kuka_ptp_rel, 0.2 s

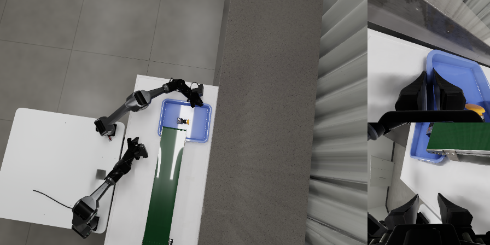R joints 64 122 -89 35 24 19, 213 235 115, 11 70 -71, 35 -69 -63, 39. L joints 39 153 -123 -59 54 58, 548 532 30, 71 -31 -63, 1 -89 45, 12. Camera 495 171 1487, -3 15 -99, 99 15 0

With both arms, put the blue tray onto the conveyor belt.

R: PTP_REL {A1 0.14, A2 1.02, A3 -1.34, A4 -0.11, A5 0.29, A6 0.41}
R: GRIP(36.9)
L: PTP_REL {A1 2.31, A2 -2.79, A3 6.57, A4 -2.63, A5 -1.81, A6 4.33}
L: GRIP(0.0)
